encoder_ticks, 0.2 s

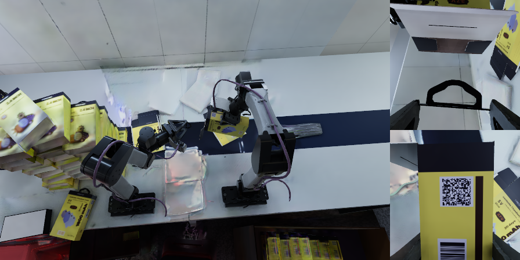R joints 1 90 79 -73 -25 -72, 295 -173 201, 8 42 -91, 96 -27 -3, 44. L joints -27 95 18 71 33 91, 289 -1 169, 50 -86 -9, -8 5 -100, 61. Camera -145 -22 968, 46 -3 -89, -8 -100 -1
2057,3077,2949,1216,1768,1226,44,1745,3127,2248,2859,2423,3081,61

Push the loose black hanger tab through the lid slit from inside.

2057,3077,2949,1216,1768,1226,33,1722,3141,2242,2908,2405,3092,56
